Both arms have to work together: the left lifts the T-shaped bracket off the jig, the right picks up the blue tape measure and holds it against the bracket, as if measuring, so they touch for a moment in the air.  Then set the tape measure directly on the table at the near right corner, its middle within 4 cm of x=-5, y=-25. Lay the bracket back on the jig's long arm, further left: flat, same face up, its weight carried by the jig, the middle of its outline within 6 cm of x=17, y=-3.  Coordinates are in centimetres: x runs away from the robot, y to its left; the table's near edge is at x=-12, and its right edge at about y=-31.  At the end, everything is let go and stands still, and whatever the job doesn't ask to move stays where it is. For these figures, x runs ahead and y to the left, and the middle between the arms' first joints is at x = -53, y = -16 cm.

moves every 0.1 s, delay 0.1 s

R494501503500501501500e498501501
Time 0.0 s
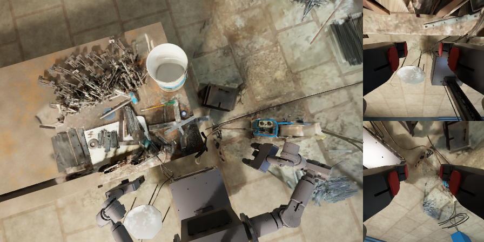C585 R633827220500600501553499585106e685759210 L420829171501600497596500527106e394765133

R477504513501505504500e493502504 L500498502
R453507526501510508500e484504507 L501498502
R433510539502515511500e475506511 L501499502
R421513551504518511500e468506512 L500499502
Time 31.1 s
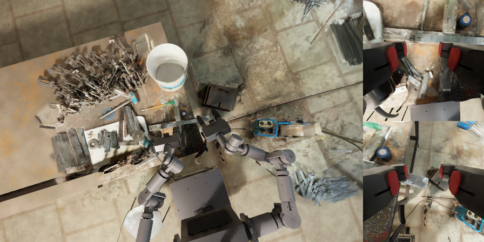C585 R557848295483580557591491540106e643764218 L479850262493593537598500518106e455762163

R501501500 L498501499499500500500
R501500499501500499500 L498500499
R501500499 L498499500
hold
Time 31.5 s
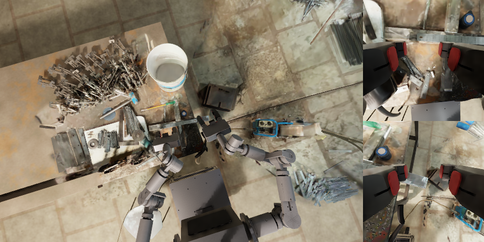C585 R558849295484580558591490540106e643764218 L478850262493593536598501518106e455761163

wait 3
R500501500
R500502500
R500502500
R500502501
R500502500
R500502500
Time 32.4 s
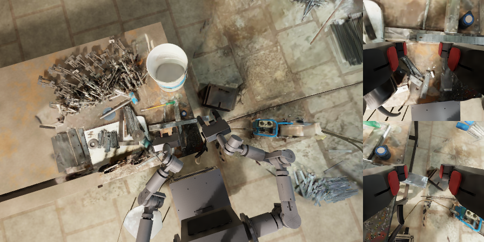C585 R558849295484580558591489540106e643764218 L478850262493593536598501518106e455761163

R500502500
R500502500
R500503500
R500502500
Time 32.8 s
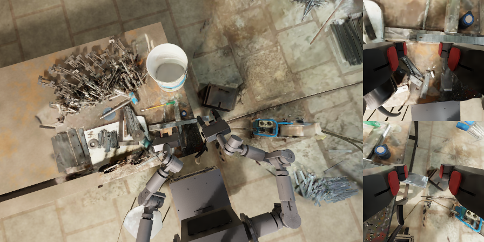C585 R558850295484580558591489540106e643764218 L478850262493593536598501518106e455761163

R500502500
R500502500
R500502500
R500502500
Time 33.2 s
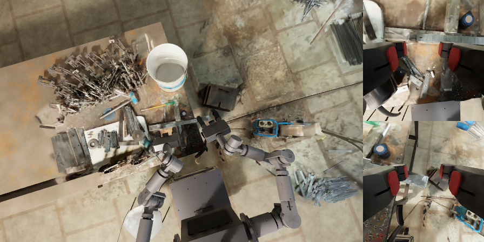C585 R558851295484580558591489540106e643765218 L478850262493593536598501518106e455761163

R500502500
R500503500
R500502501
R500500500
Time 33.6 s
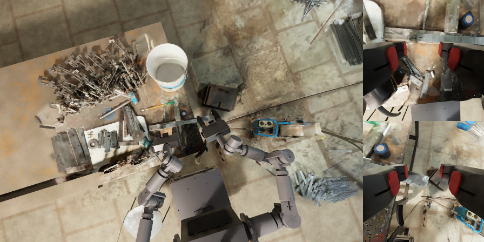C585 R557851295483580558591489541106e643765218 L478850262493593536598501518106e455761163

R500500500
R500500500
R500499499
R501498499
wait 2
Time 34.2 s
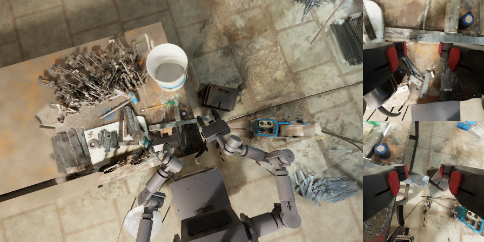C585 R557851295483580558591490540106e643765218 L478850262493593536598501518106e455761163

hold
R495500499
R489500497
R485500496
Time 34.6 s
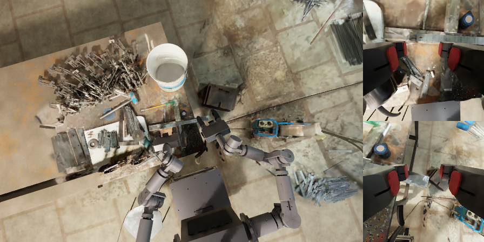C585 R557851294484580558591489540106e642765218 L478850262493593536598501518106e455761163

R487501498
R488500498
R486500497
R485501497
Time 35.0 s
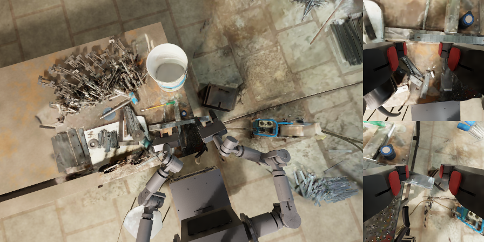C585 R551851293484580558591489540106e637765217 L478850262493593536598501518106e455761163

R488501498
R488501499
R486501498
R484501497
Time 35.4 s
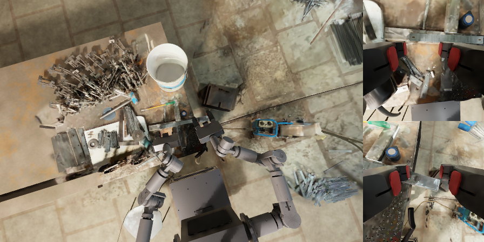C585 R546851293484580558591489540105e632765216 L478850262493593536598501518106e455761163

R487500497
R488499497
R487500497
R486500496
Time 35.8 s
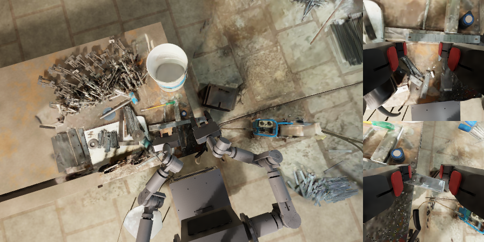C585 R542852292484580558591489540103e627765215 L478850262493593536598501518106e455761163

R487500497
R487500497
R489500497
R490500497
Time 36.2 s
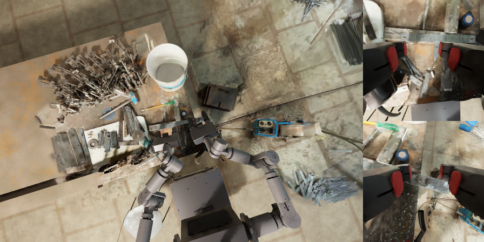C585 R537852291484580558591488540102e622765214 L478850262493593536598501518106e455761163

R491500497
R491499497
R492500498
R493500498
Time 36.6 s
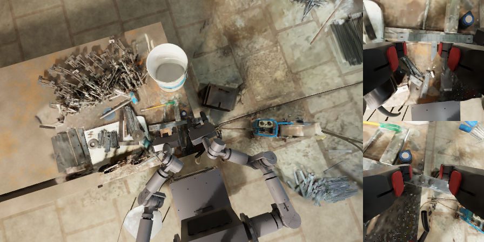C585 R534852290484580559591488540102e619765212 L478850262493593536598501518106e455761163

R494500498
R494500498
R494500498
R494500498
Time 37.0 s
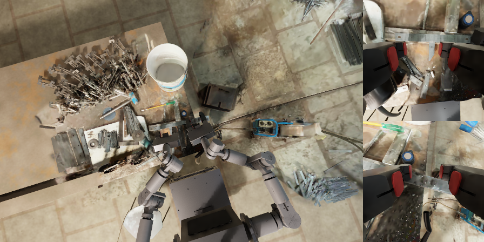C585 R532852290484580559591488540102e617765212 L478850262493593536598501518106e455761163

R495500498
R495500498
R496500499
R496500499
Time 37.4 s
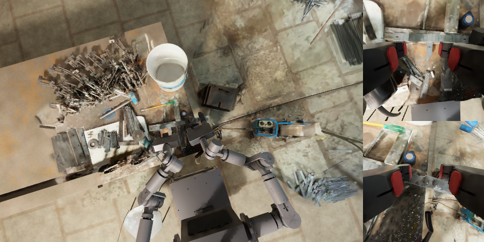C585 R531852289484579559591488540103e616764211 L478850262493593536598501518106e455761163

R496500499
R496500499
R496500498
R496499498
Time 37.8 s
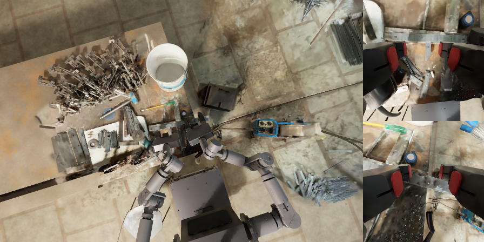C585 R530851289484580559591488540103e615764211 L478850262493593536598501518106e455761163

R496500499
R496500499
R497500499
R497500499
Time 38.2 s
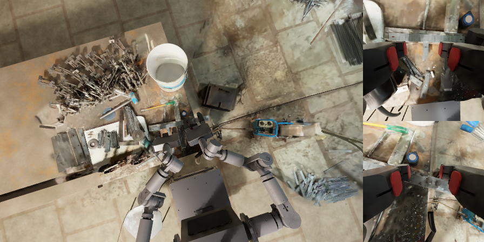C585 R528851289484580558591489540106e614764210 L478850262493593536598501518106e455761163

R497500499
R498500499
hold
hold
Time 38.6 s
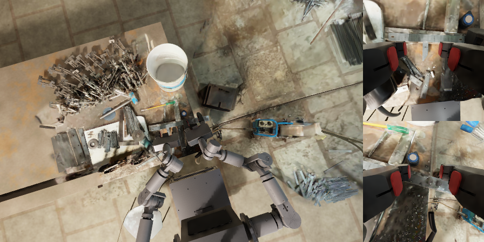C585 R528851288484580558591488540105e613764210 L478850262493593536598501518106e455761163

hold
hold
hold
R500500500
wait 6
R500495501 L500502500
R500489504500499501500 L500503500
R500487504500498502500 L500504500
R500486505500498502500 L501504501e503497500
R500486506500498502500 L501504501e504496501
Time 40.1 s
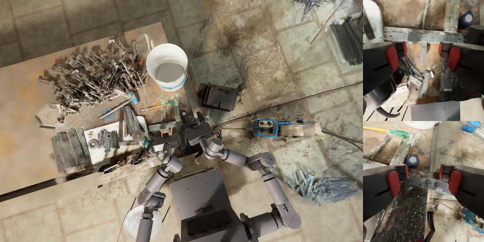C585 R528848290482580558590490542106e615763211 L478851262493593536598500517106e455761163

R500489505 L500503500
R497496506500498502500 L500503500
R492500508500497503500 L500503501499499500500e505497500
R490501510500497504500 L501503501e506497500
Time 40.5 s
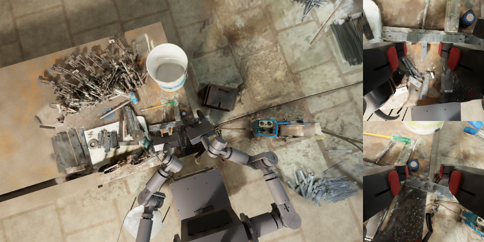C585 R527844292478579557589493545106e618762213 L478852262493593536598500518106e455761163

R490502509500497504500 L501503500
R492502509500497503500 L501503501
R493501508500497503500 L500502501
R495500504
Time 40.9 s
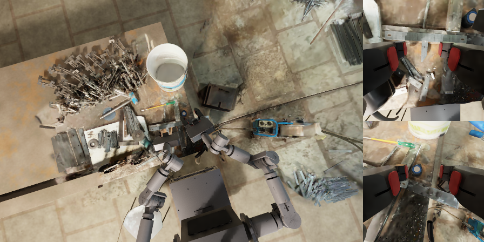C585 R522844296471577556587497549106e620763213 L478853263493593535598501519106e456761163

R496502504 L501501500
R496504505500499501500 L501502500
R496504505 L501502501
R496503504 L500502500
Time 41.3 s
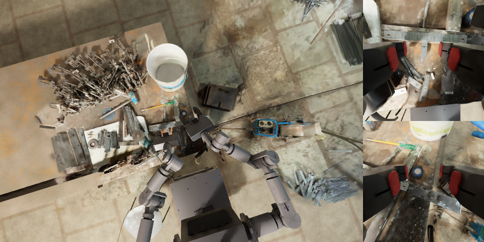C585 R521846297469577556586499550106e621764213 L478854263493593535598500519106e457761163

R497503504
R496503504 L500501500
R497502503500499501500 L500501501
R497502502 L500502500
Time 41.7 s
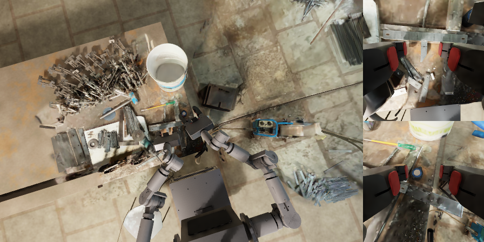C585 R520847299468577556586499551106e619764213 L478855263493593535598500519106e457761163

R498502503
R498502503
R498502502
R498501502 L500501500
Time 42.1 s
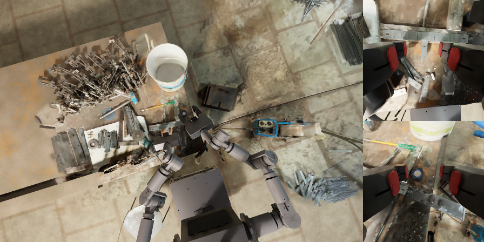C585 R519848300467577555586500551106e619765212 L478855263493593535598501519106e457761163

R498501502
R498501502
R498501502 L500500501
R498501501
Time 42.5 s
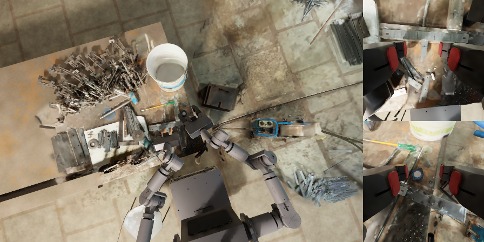C585 R519848301467577555586500551106e618765212 L478855263493593535598501519106e457761163

R498501501501499501500 L500501500
R498501502
R500502503
R499501502
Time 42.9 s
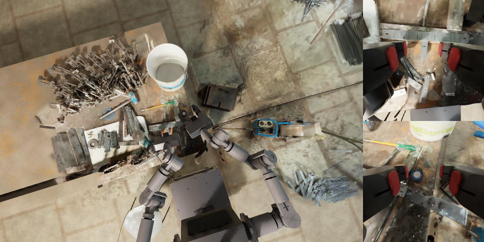C585 R518849302467576556586500552106e618765212 L478856263493593535598501519106e457761163

R498501501 L500501500
R499501502
hold
hold
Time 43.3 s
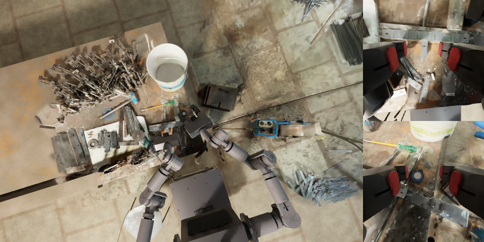C585 R518849303466576556586500552106e618765212 L478856263493593535598501519106e457762163

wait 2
L500501500
L500502500
L500502500
L500502500
L500502500
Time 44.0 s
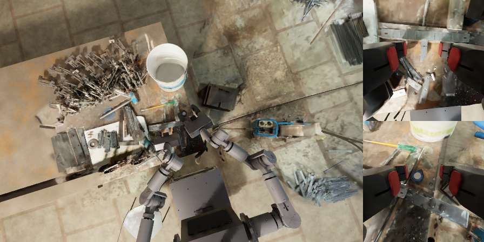C585 R517849303466576556586500552106e617765212 L478856263493593535598501518106e457762163

L500503500
L500502500
L500502500
L500502500
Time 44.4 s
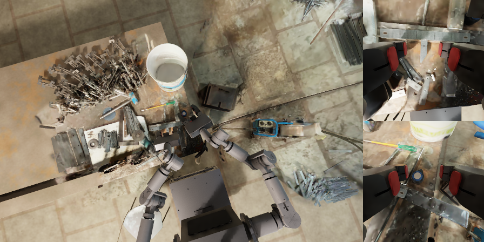C585 R517849303466576556586500552106e617765212 L478857263493593535598500518106e457762163

L500502500
L500502500
L500503500
L500503500
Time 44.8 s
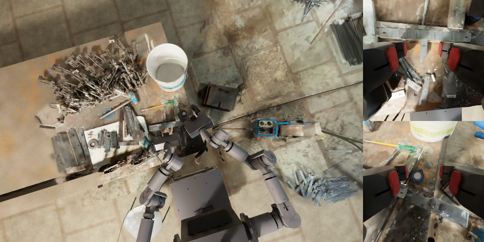C585 R517849303466576556586500552106e617765212 L478858263493593535598501518106e457763163

L500502500
L500502500
L500502500
hold
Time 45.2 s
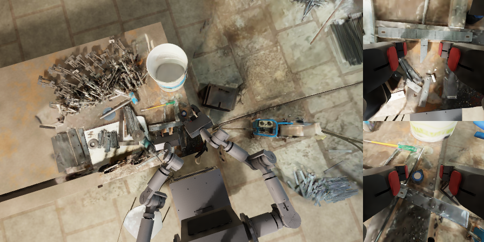C585 R517849303466576556586500552106e617765212 L478859263493593535598501518106e457763163

hold
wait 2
L499501500500500500460
L500501500500500500460
L500501500500500500460
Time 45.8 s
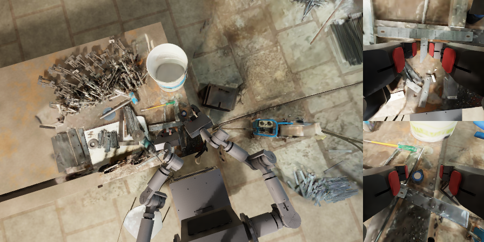C585 R517849303466576556586500552106e617765212 L478860263493593535598500518058e457763163

L500501501500500499460
L500503502500500500484
L500503503500500500486
L500504503
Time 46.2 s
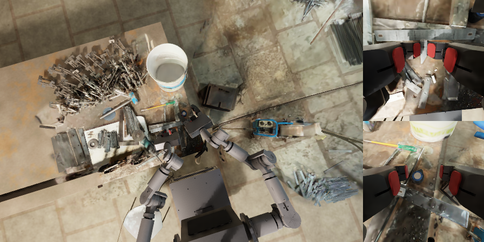C585 R517849303466576556586500552106e617765212 L478861263493593535598500519007e458763163

L500505503
L500505503
L500504503
L500503503
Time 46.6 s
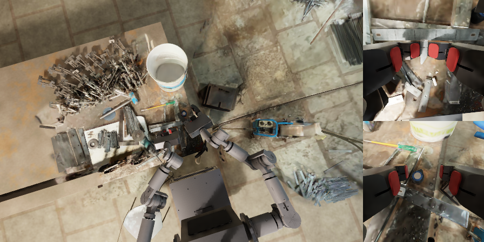C585 R517849303466576556586500552106e617765212 L478863264493593535598500519003e459762163

L500503502
L501502501
hold
hold
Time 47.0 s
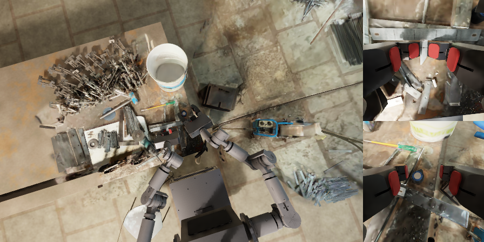C585 R517849303466576556586500552106e617765212 L478863265493593535598500519002e459761163

hold
L500496500
L500492500
L499487499500501500498
L498483499
L497482498500503500498
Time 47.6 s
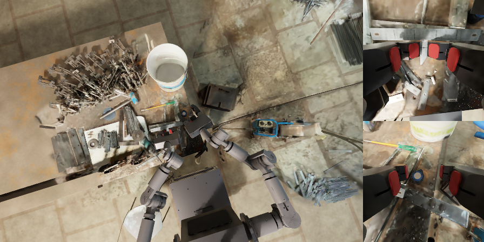C585 R517849303466576556586500552106e617765212 L479860264494593535598500518002e458761163

L495483496500505500498
L493484495500506500498
L491485494500506500498
L491487493500507500498
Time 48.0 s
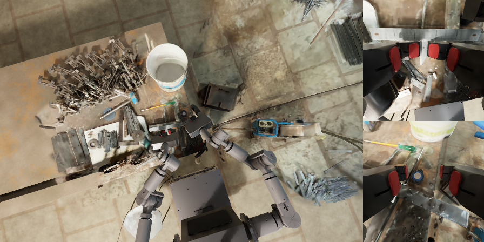C585 R517849303466576556586500552106e617765212 L477853263497593536599500511002e452761163

L490487492500507500498
L489488491500508500498
L489488491500509500498
L493494495500505500498
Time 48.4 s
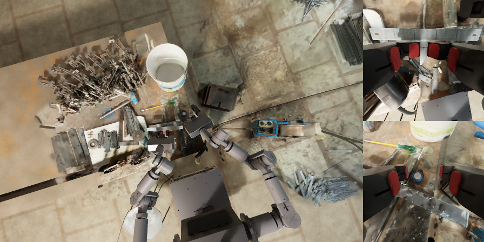C585 R517849303466576556586500552106e617765212 L472848260501593536600500499002e443763162

L498499498e500505499
Le503505500
hold
hold
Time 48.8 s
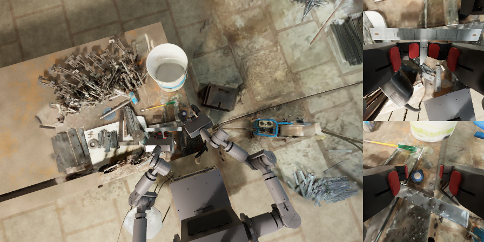C585 R517849303466576556586500552106e617765212 L470847259501593535600500497002e441764161

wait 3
R501502500
R501502501
R501502501
R500502501
R501502501
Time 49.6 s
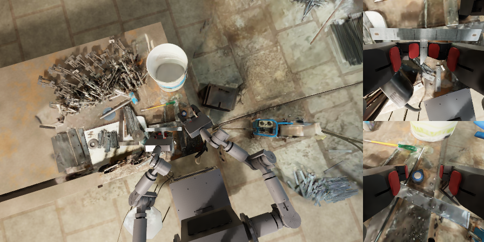C585 R517850303466576556586500552106e618766212 L470847259501593535600500497002e441764161

R501502501
R500502500
R500502500
R500502500
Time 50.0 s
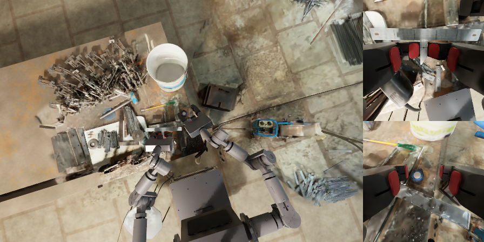C585 R518851303466576556585500552106e618766212 L470847259501593535600500497002e441764161

R500502500
R501502500
R500502500
R500502500
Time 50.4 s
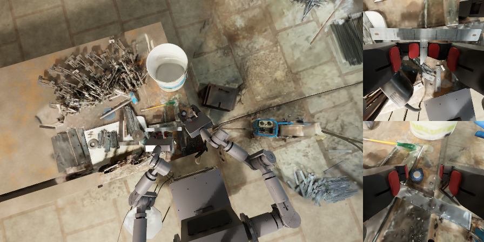C585 R518852303466576556585500552106e618767211 L470847259501593535600500497002e441764161

R499502500
R500503500
R500502501
R500502500
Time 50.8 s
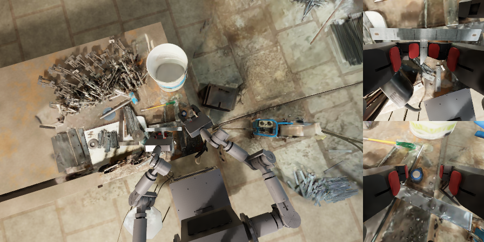C585 R518853303466576556586500552106e618767211 L470847259501593535600500497002e441764161

R500502500
R500500500
R500500500
R501500500
R501499499
hold
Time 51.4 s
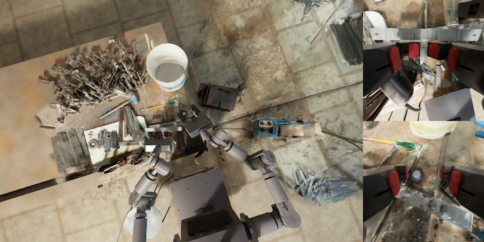C585 R518853303466576556586500552106e618767211 L470847259501593535600500497002e441764161

hold
hold
R504500503
R507500504
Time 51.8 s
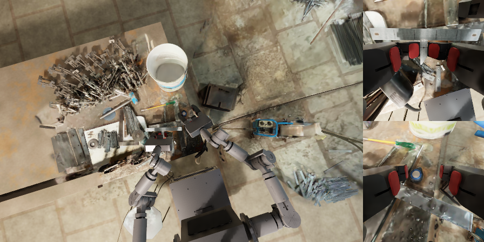C585 R518853303466576556586501551106e618767212 L470847259501593535600500497002e441764161

R508500504
R507500504
R506500504
R506500504
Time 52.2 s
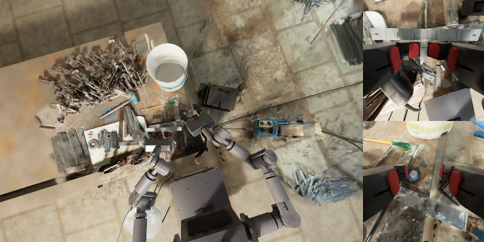C585 R521853305466576556586500551106e621768212 L470847259501593535600500497002e441764161

R505500503
R505501503
R504500503
R504500503
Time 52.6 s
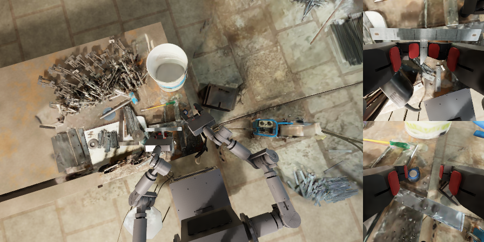C585 R523853306466576556586501551106e622768213 L470847259501593535600500497002e441764161

R504500502
R503500502
R503500502
R502500501
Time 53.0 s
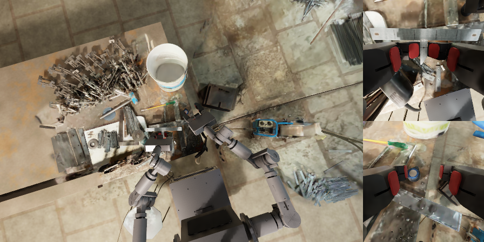C585 R525853307466576556586500551106e623768213 L470847259501593535600500497002e441764161

R502500501
R502500501
R503500502
R503501502
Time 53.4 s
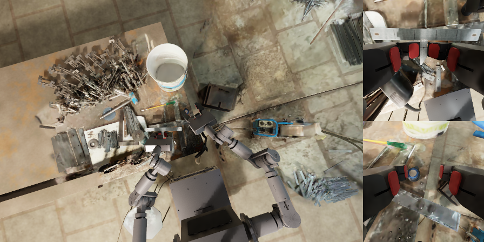C585 R526853308466576556586500551106e624768214 L470847259501593535600500497002e441764161

R502500501
R502500501
R502500501
R502500502
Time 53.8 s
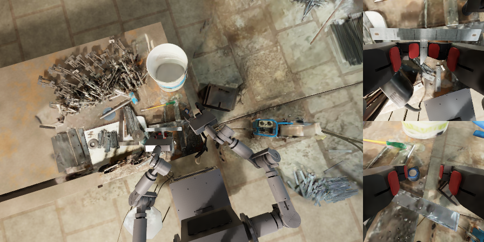C585 R526853308466576556586501551106e625768214 L470847259501593535600500497002e441764161

R502500502
R503500501
R502500501
hold
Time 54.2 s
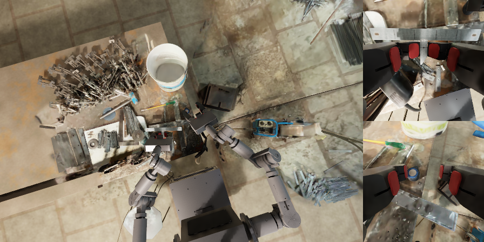C585 R527853309466576556586501551106e625768214 L470847259501593535600500497002e441764161

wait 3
R499501500
R498500500
R498500499
R498500499
